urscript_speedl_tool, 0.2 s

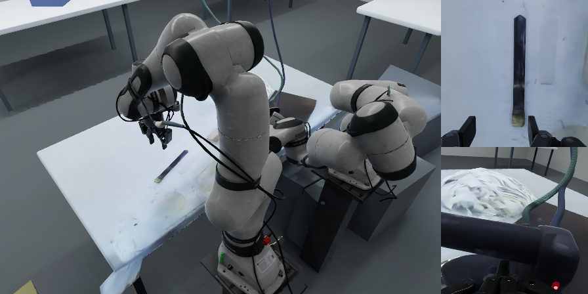R 203 877 1134, 6 39 92, 98 -18 2, 1. L -248 805 894, 0 100 0, 87 0 -50, 60. Camera 950, 0 68 74, 100 0 0

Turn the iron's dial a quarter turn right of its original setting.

speedl(in_tool([-0.050, -0.015, -0.003, 0.01, -0.06, 0.00]), a=5) # right
rq_move(254) # right
speedl(in_tool([0.000, 0.000, 0.000, 0.00, 0.00, 0.00]), a=5) # left
rq_move(84) # left
